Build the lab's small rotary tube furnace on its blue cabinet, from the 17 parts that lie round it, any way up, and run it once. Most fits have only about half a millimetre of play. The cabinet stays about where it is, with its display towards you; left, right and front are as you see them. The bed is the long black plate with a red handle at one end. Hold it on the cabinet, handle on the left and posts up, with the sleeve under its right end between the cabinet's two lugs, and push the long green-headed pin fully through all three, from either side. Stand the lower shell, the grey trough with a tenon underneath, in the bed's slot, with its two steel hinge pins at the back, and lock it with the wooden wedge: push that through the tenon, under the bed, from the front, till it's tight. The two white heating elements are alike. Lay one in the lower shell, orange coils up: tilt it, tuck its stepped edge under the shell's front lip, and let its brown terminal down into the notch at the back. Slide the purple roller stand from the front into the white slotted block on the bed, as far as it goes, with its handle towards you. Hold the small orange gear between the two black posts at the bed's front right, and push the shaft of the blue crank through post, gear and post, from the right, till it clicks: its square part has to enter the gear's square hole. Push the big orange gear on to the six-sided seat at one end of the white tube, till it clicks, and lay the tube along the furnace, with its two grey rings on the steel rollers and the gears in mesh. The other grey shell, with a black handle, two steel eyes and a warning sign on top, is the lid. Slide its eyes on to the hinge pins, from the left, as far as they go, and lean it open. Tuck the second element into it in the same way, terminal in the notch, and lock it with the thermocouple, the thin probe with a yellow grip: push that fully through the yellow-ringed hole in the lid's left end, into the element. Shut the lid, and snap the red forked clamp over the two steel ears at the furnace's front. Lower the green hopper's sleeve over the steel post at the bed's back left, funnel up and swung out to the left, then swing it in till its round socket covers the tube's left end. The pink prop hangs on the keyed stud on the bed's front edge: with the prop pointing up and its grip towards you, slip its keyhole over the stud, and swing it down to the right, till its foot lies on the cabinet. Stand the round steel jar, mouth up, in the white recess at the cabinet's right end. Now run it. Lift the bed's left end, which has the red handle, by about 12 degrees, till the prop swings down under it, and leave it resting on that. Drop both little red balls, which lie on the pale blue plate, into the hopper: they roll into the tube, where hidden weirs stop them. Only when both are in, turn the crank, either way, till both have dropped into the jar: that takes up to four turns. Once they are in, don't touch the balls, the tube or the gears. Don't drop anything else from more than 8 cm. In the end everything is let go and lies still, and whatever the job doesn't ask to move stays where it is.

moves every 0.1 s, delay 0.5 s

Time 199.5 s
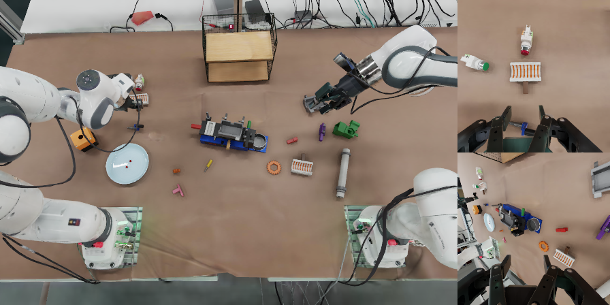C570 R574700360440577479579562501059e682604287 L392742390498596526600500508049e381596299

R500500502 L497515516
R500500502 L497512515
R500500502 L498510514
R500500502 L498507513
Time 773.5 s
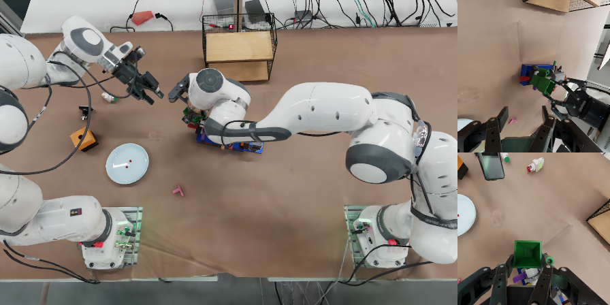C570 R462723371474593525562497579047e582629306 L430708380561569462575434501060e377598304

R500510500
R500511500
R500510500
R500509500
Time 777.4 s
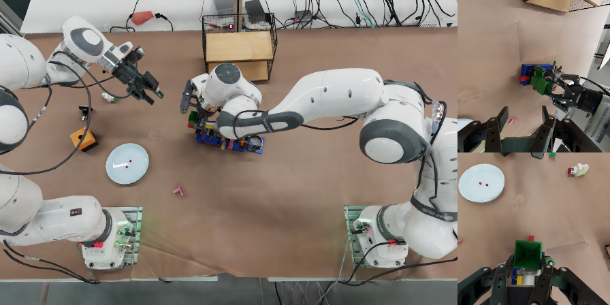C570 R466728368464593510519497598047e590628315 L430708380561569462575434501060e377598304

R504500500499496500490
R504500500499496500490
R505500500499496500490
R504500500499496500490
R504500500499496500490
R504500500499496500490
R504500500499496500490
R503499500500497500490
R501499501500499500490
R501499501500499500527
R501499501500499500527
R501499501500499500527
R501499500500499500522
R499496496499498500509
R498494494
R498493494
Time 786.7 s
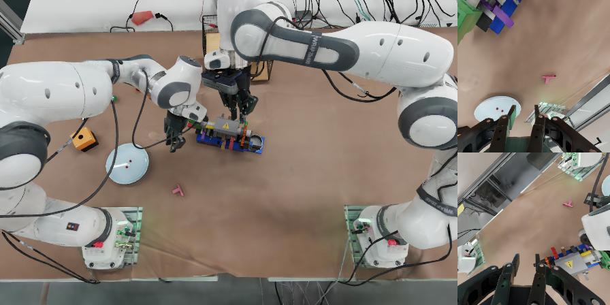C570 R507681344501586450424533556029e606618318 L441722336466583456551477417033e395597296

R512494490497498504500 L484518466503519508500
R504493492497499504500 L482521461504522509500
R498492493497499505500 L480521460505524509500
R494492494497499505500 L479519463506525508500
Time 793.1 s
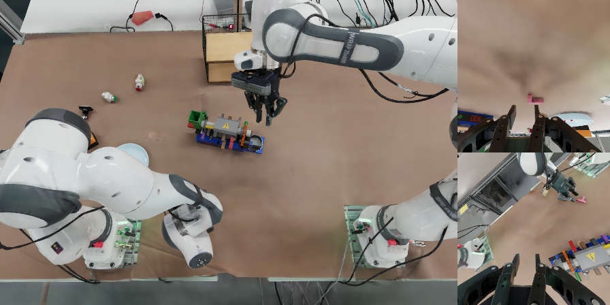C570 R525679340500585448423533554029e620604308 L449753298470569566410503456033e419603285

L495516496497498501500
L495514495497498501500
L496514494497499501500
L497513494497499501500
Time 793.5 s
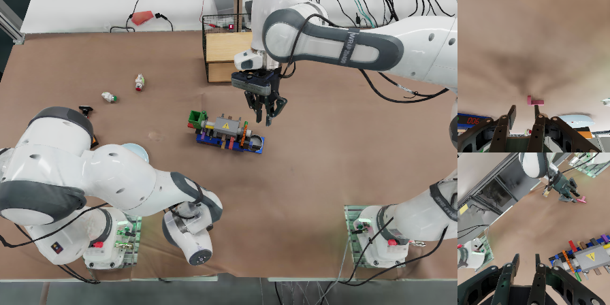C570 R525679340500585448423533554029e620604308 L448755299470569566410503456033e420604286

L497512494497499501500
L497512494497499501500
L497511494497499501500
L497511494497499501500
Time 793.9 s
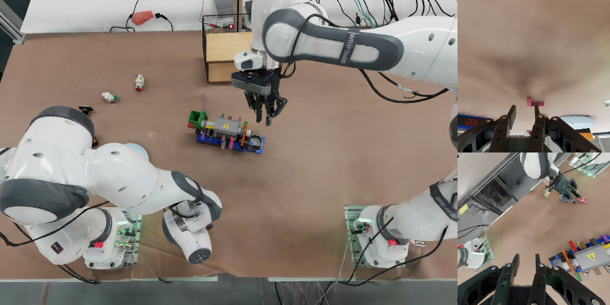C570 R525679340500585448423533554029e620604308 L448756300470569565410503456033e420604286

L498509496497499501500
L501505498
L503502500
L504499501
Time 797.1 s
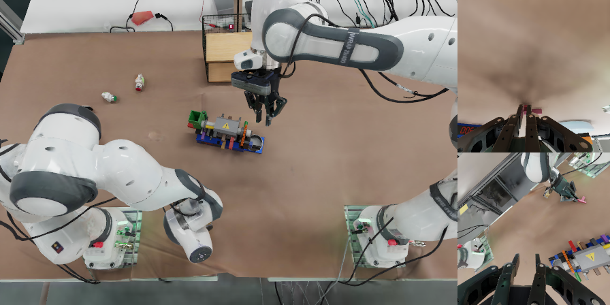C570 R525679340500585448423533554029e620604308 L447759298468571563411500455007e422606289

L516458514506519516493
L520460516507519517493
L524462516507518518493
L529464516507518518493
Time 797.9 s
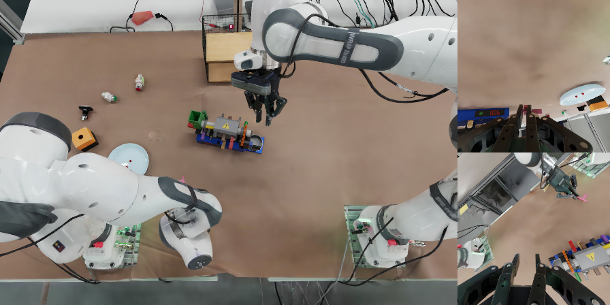C570 R525679340500585448423533554029e620604308 L453742303474563573403483480007e412598279

L538467515508517520493
L538469515509516520493
L538470515509515521493
L538472515509515521493
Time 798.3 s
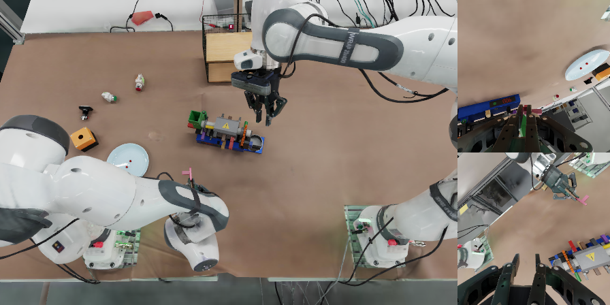C570 R525679340500585448423533554029e620604308 L461732308477554581406466496007e412597278

R490499502 L538475515509514522493
R480498505 L538477516509512523493
R466498508 L537480516508510522493
R457498510 L536482515508509521493
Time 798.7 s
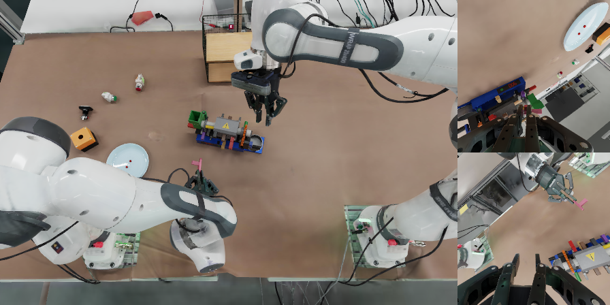C570 R525679340500585448423533554029e620604308 L470721314483543588416447510007e412598277

R461499509 L530488511506507516493
R458502509 L528490510506506515493
R458504509 L526491509506505514493
R458504508 L526491509507505513493
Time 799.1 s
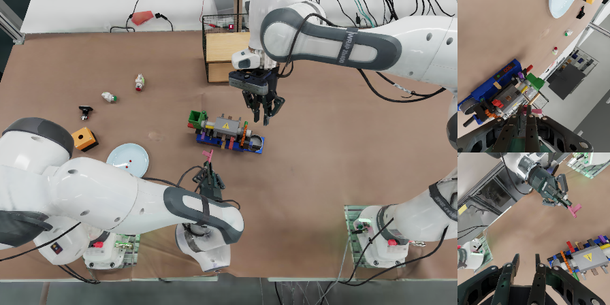C570 R522678340499586449423532555029e618606309 L479711319489532594432429517007e413598277

R464502507 L523494507506503511493
R474506502 L521496506505503509493
R483509499 L519498505504502508493
R490510497 L517499505504502507493
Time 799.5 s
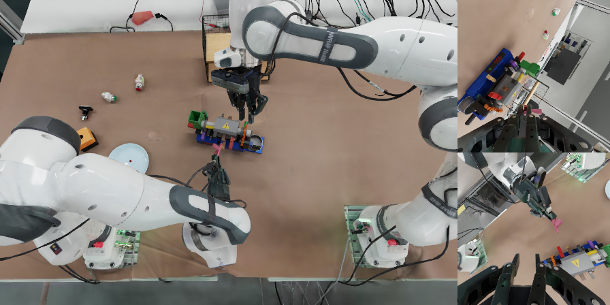C570 R510679342500586449423532555029e610614315 L486706322493525597447417518007e415599279

R494508496501500500500 L516499504504501506493
R495505497 L514501503504500505493
R496504497 L513502502503500504493
R498505496 L513503502503500504493
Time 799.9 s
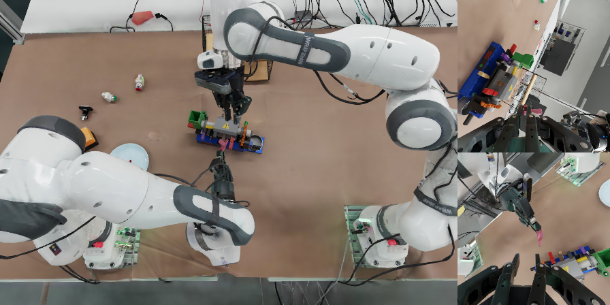C570 R500682342500585448423533555029e600623319 L490702325495520598458411516007e417600279

R500507496 L513503502503500503493
R501509495 L513502502503500503493
R502508495 L512503502503500503493
R503505496 L511503501503500502493
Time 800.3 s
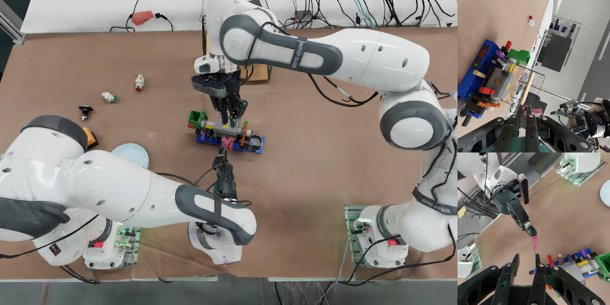C570 R498685341500585447424535554029e598626320 L492701326496517598463408515007e418601280

R504502498 L510504501
R504499499 L510504500
R505498500 L510504500
R505498500 L509504500
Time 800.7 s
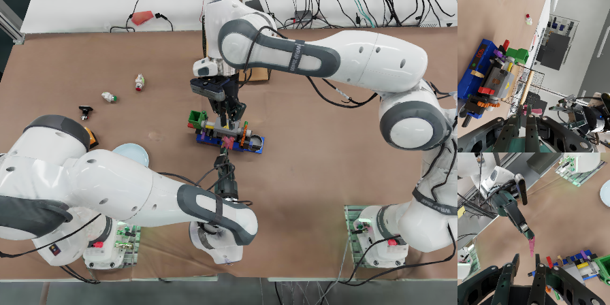C570 R497687340500585447424534555029e598626320 L493701326497516599466407514007e418601280

R505497500 L506505500
R506496499 L503503501
R505496498
R503497498 L499498501
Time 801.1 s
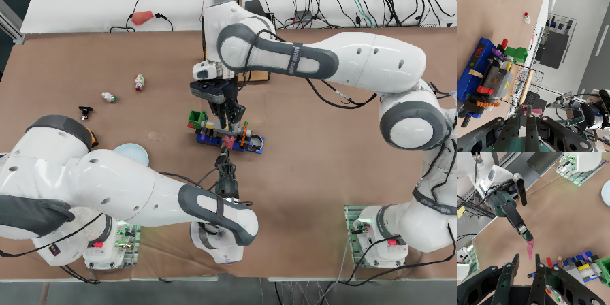C570 R496688339500585447424534554029e598625319 L494700327497515599467406513007e419602281

R501499498 L499496500
L499496499
R498501500 L498496499
R498501501 L498496499
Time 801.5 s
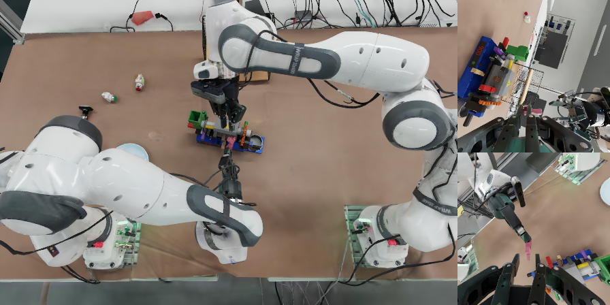C570 R497688340500585448424534555029e599624319 L496702327496514599468406512007e423604282

R498500501 L498496499
R498500501 L498496499
R497500500 L498497499
R497500500 L498498499
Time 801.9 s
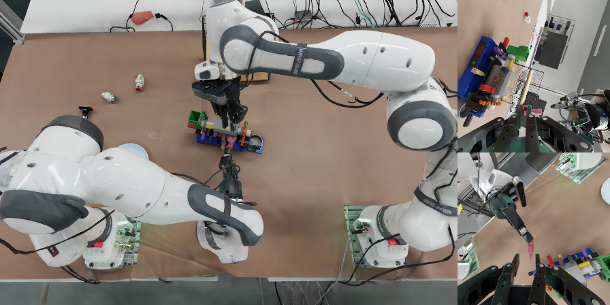C570 R498688339500586449424533555029e600622318 L496702327496514599468406512007e423605282

R497500500 L498499499
R497500500 L497501499
R497500500 L497502499
R497500500 L497502500
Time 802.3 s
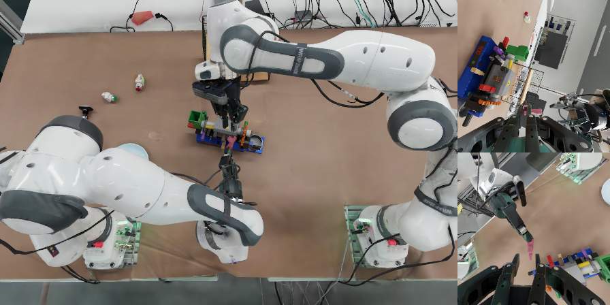C570 R498688339500586449423533555029e601622318 L497702327496514599468406512007e423605282

R497500500 L498501500
R497500499
R497500499
R498500499
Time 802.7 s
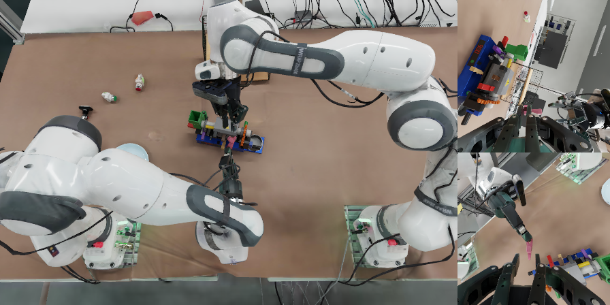C570 R498688339500586449423533555029e601622318 L497701327496513599467406511007e422604282

hold
L500502500
L500502500
hold
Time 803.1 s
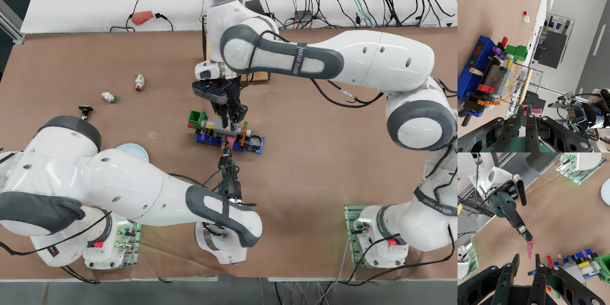C570 R498688340500586449423533555029e600623319 L496701327496513599468406511007e422604281

hold
hold
hold
R501504497
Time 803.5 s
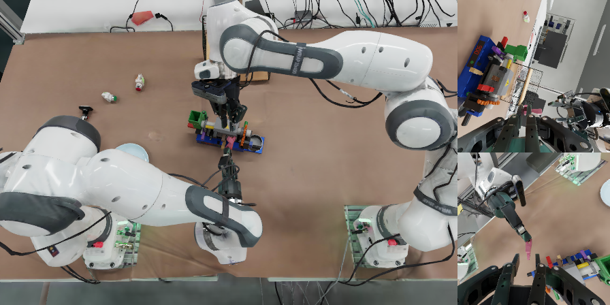C570 R497688339500586448423533555029e600623319 L496701327497513599468406512007e422604281

R501508493
R501512491
R501514489
R500514490
R500513491
R501511492
R502510492
R502510492
R503510492
R504510492
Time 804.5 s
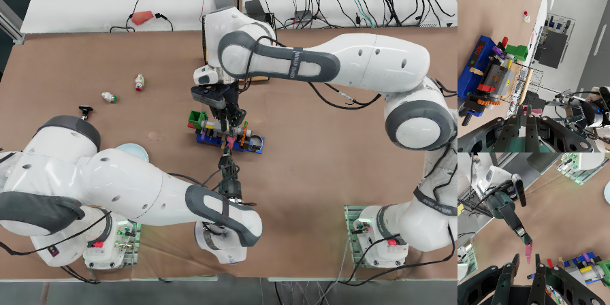C570 R497691337501585448423534554029e600623319 L496701327497514599468406512007e422604282

R505509493
R505508493
R506506494
R506505495
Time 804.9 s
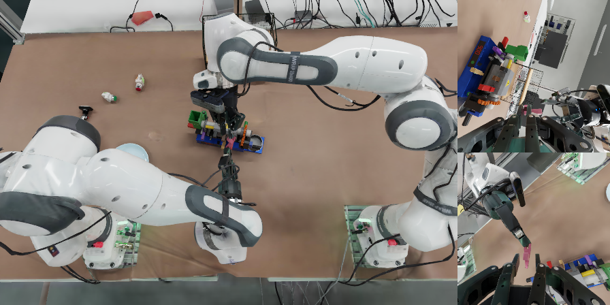C570 R496694335501585447423534554029e600623319 L496701327497514599468406512007e422604282

R507503496
R507502496
R507502497
R507501497
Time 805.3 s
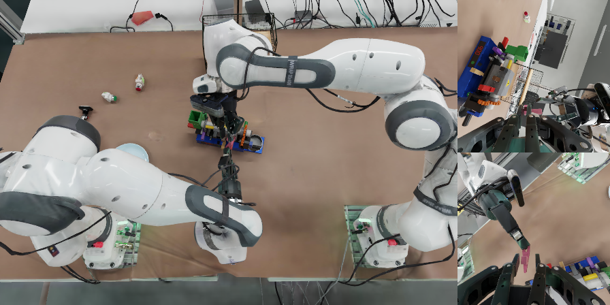C570 R495697334501585447423534554029e600623319 L496701327496514599468406512007e422604282

R507500498
R507499498
R507499498
R507499498
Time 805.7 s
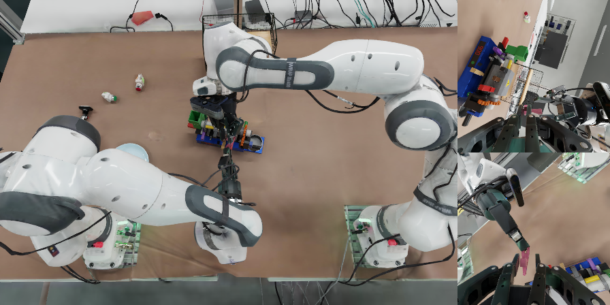C570 R495698333501585447423534554029e600623319 L496702327496514599468406512007e422604282

R508499498
R508501497
R507502496
R504503496
R501503497
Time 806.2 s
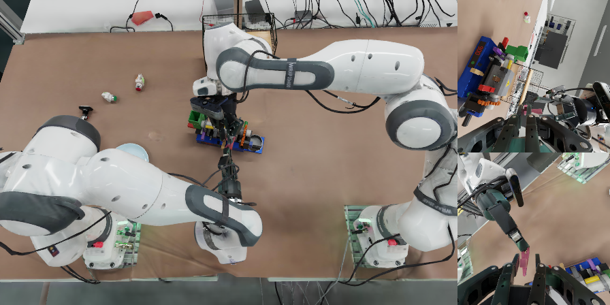C570 R495698333500585447423534554029e600623319 L496702327496514599468406512007e422604282

R499502499
hold
R498500502
R498500502
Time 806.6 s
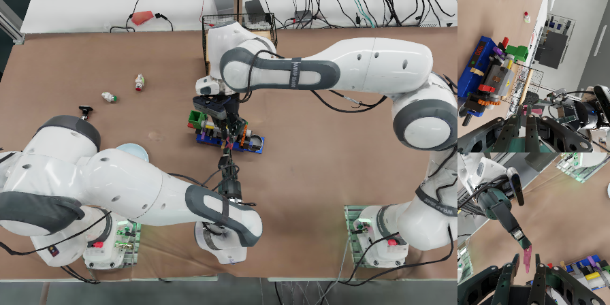C570 R497698333499586449423533555029e603620318 L496702326496514599468406512007e422604282

R498500502
R498500502
R498500502
R498500501
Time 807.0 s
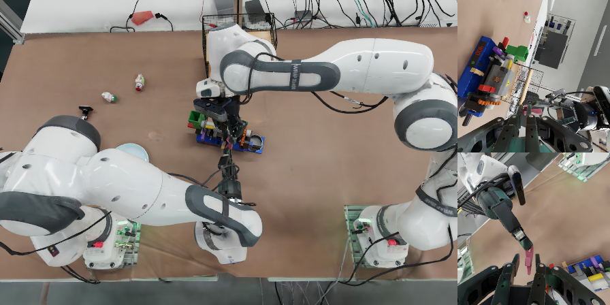C570 R498698332500586449423533555029e603620318 L496702326496514599468406512007e422604282

R498500501
R498500501
R498501501499500500471
R499501500499500500471
R499501500499500500471
R499501499499500500487
R499501499500500500490
R499501499500500500490
R499501499500500500490
R499501499
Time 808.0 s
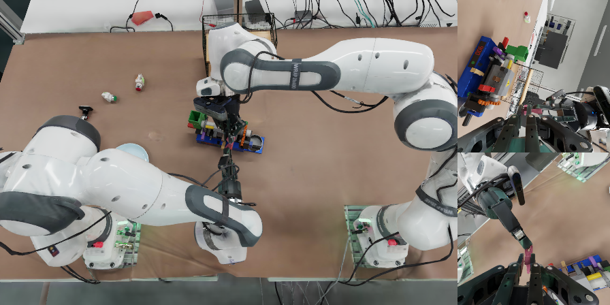C570 R497698333500586449423533555012e603620318 L496702326496514599468406512007e422604282

R499501499
R499501499
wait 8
L501499501500500500516
L501499501500500500516
L501499501500500500516
L500500501500500501506
R501498503
R502497505
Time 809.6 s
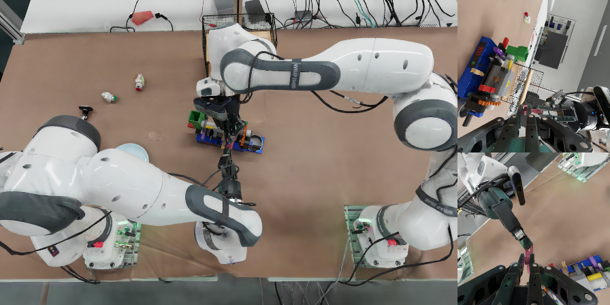C570 R497698332500586448423533555010e603620318 L496702326496514599468406512007e422604282

R503497504
R503498503
R504499502
R504499501
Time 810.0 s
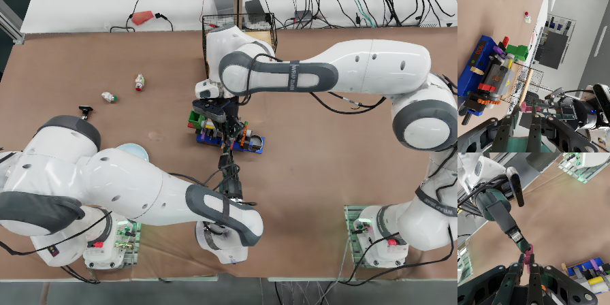C570 R497699331500585448423533554010e602620318 L496701327496514599467406512023e422604282

R503499501
R503499500 L499500490
R503499499 L500499482
R503499499 L500497474
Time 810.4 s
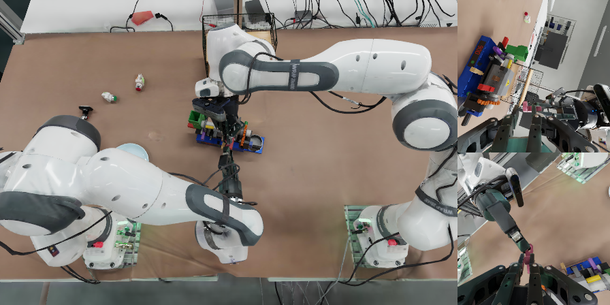C570 R496698332499585448423532555010e602621318 L496701327496514599468406512023e422604282

R503499499 L499496468
R512498504499498499490 L495500477497497497500
R521497508497497499490 L491503488493494494500
R533496514496495499490 L487506501490490490500
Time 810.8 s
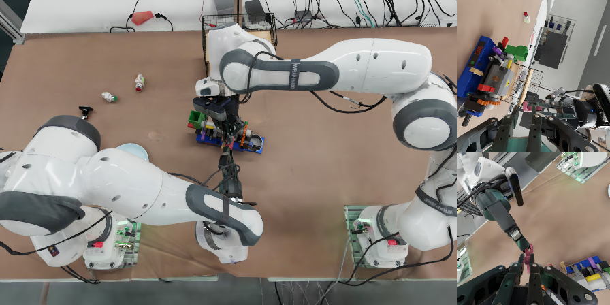C570 R497698333499585448423532555010e602621318 L497701326496514599468406512023e422604281

R540494519495493500490 L486507508487488487500
R535494516496494500490 L488505508487489487500
R536494514496494501490 L489502508487489487500
R538495512497493502490 L489501506488489487500
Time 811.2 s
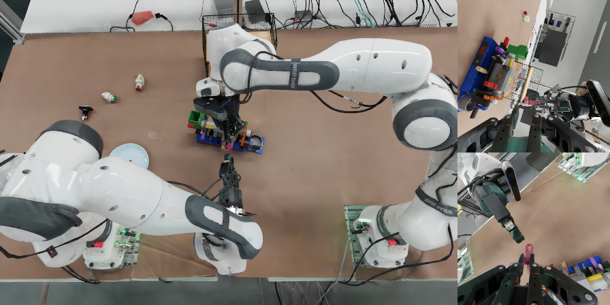C570 R498698333500585447423534555010e603621318 L497701320498514599469406513023e422604279

R542496512498492502490 L488502505488488486500
R534497507499493502490 L491501502490491488500
R525504500506493506490 L489502503488489486500
R517510492513493510490 L486504505486486484500
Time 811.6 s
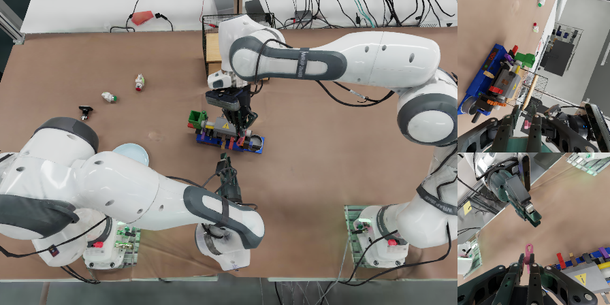C570 R509698338504582444422538550010e607620321 L494704322491523597461410518023e421603280

R511510490513494508490 L482505508484483482500
R513507490510496504490 L481504511484481481500
R512504494507497502490 L480504512485480481500
R508504498504498502490 L479504511486479481500
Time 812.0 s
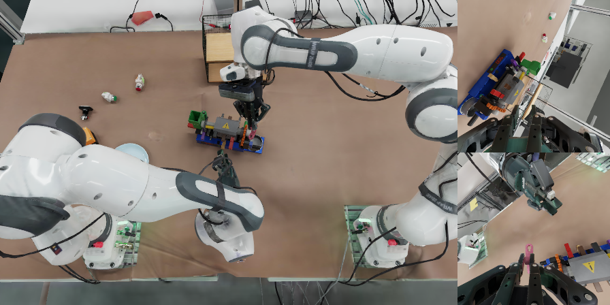C570 R519697343506581442419538544010e611618321 L491705325485534593451416523023e416600281

R505504500502499502490 L478505510486479481500
R503504501 L477506510487479481500
R502502501 L476505511487478481500
L474504511488478481500
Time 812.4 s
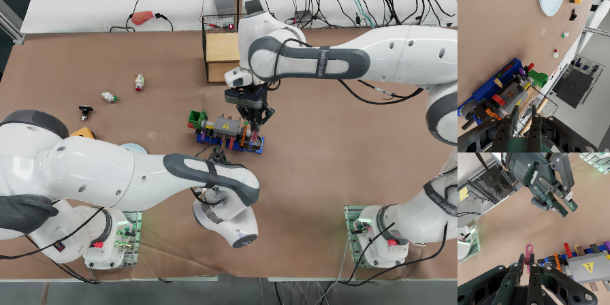C570 R520698341504586449415529543010e616612317 L487708328477550584437427526023e411598281

R500498499 L474503511489477481515
R499497498 L473502511489477481515
R499497498 L473501511490477481514
R499499498 L473501511490478481500
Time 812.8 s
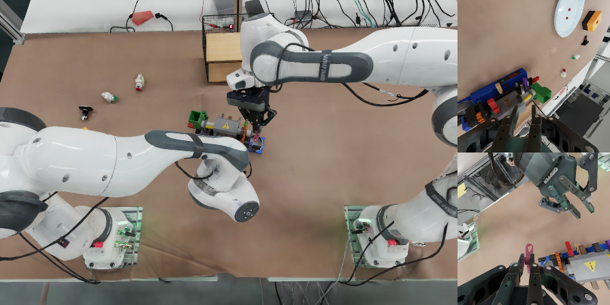C570 R522699341503587451414528543010e617610315 L482711333471565570422442522023e406595280

L472500511490478482500
L472499511489479482500
L473498512489479482500
L474497512490479482500
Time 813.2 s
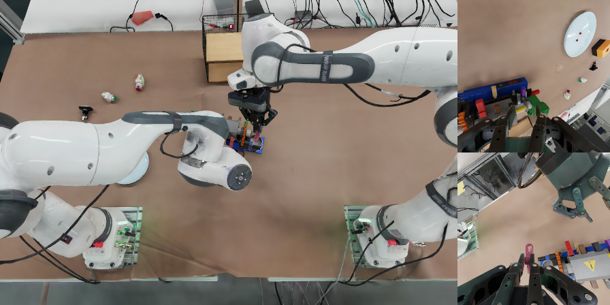C570 R522699341503587452414527543010e617609314 L475714338469579553410457510037e400593278

L474498512490479483500
L475498511490478483500
R490507495507500504490 L476499511490478483500
R481513489514500508490 L477499512490478483500
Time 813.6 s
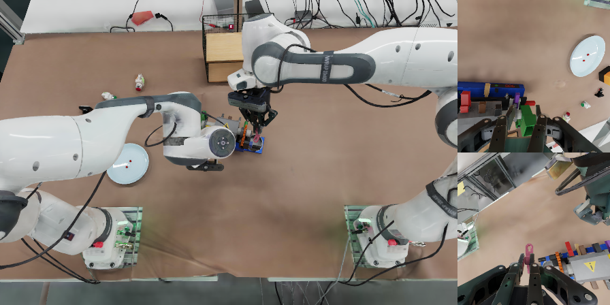C570 R522699341503587451414527543010e617609314 L467716342472589536404472494038e396592275

R474517481521499509490 L477500512490478484500
R474518474525498508490 L478501512490477484500
R474518473527498506490 L480502512491477484500
R473518477529498504490 L482503512492477484500
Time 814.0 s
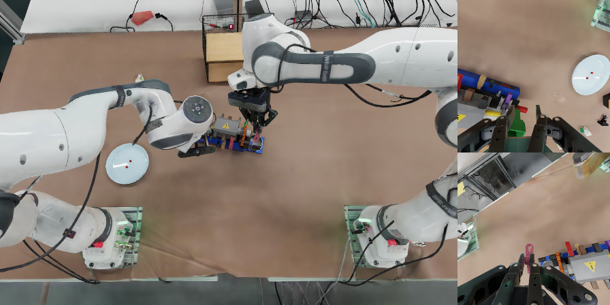C570 R522699341502588452414526544010e617608313 L460717346480596519404485476038e392591273

R483513486523499501490 L488501508495483489500
R479514490523499500490 L489502508495483489500
R474516495524500500490 L491503508494480488500
R478512499519500500490 L494502507495484490500
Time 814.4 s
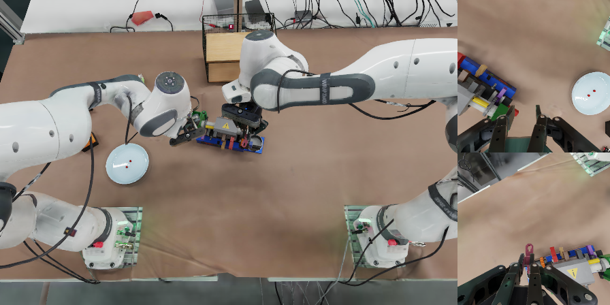C570 R511705337491594467412508547010e617604307 L453718350492600504410494457038e389590273

R473515497520500498490 L492506510495483489500
R469516499522500497490 L493509512494480488500
R463520502526500495490 L493512514493477486500
R456524500526500495490 L491515516492476486500
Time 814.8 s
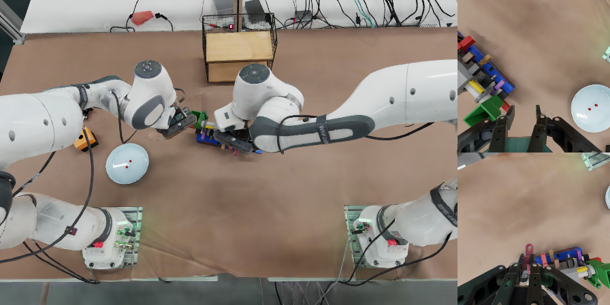C570 R504710331488599489411494545010e615600298 L448720353503600496419500441038e388590274

R454526502525500493490 L491517517492475486500
R455527507524501491490 L493518517491475486500
R456527513524501489490 L494518516491475486500
R457527517525502489490 L495518516491475486500
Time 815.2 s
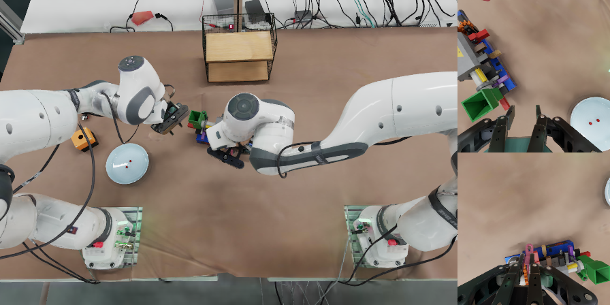C570 R499714330491599511410487542010e610601296 L445721355514599491430503428038e387590276

R458527519526502489490 L496516516492478488500
R459528519526503489490 L497513515493481490500
R461528520526502488490 L499509513495485492500
R462529522526502488490 L502506513496488493500
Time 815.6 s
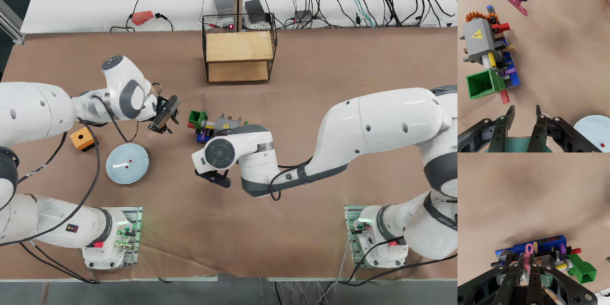C570 R491719329498593536408484536010e599607294 L442726359529595487449504414038e387591281

R466529524525500489490 L503502512497491495500
R471528524523499491490 L504500511499494496500
R476525523520499492490 L505499510499495497500
R482519521517498494490 L505498510500496497500
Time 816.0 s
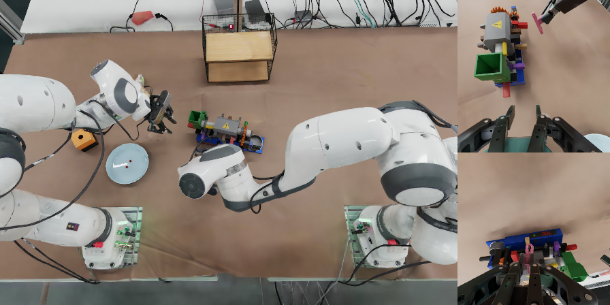C570 R484725333510582556406489533010e584618292 L439731361542590486467501405038e386592287

R485514518514498495490 L505498509500496497500
R487509515512497496490 L505498509500496497500
R489506513510496497490 L503499508500497498500
R489504509509497498490 L502500506
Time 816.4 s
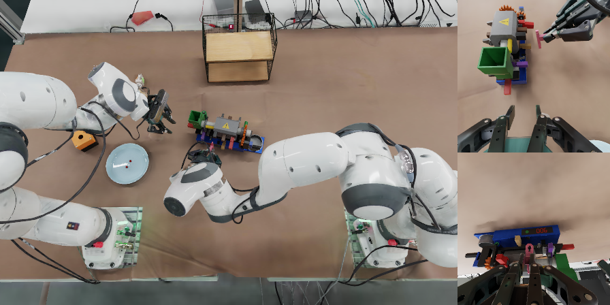C570 R478733338519567572405495530010e571633288 L439732362545588486473499404038e386593289

R490504508509497498490 L501501503
R491505508509496497490
R491506508509496497490
R491506507508496497490
